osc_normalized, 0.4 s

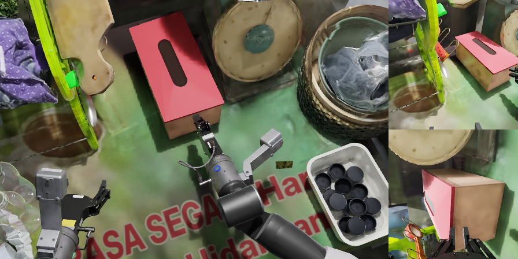R 520 -73 110, 91 1 -41, -41 -1 -91, 12. L 440 199 185, 74 -35 -58, -43 -90 0, 69. Camera 118 86 1101, 36 -14 -92, -35 -94 0

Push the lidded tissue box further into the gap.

[0.006, -0.004, -0.065, -0.003, -0.017, -0.002, 1.00, 0.000, 0.000, 0.000, 0.000, 0.000, 0.000, -0.99]
